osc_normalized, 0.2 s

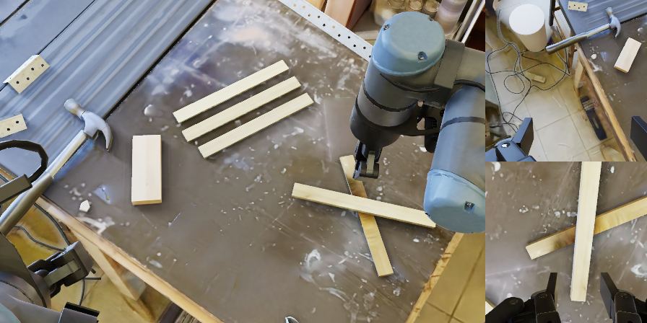R 381 -157 145, 0 0 -100, -74 67 0, 42. L 373 341 416, 46 0 -89, 1 -100 0, 87. Camera 120 239 1008, 38 -24 -89, -54 -84 0

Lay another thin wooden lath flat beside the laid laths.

[-0.149, -0.017, 0.021, 0.000, 0.007, -0.068, 0.06, 0.000, 0.000, 0.000, 0.000, 0.000, 0.000, -1.00]
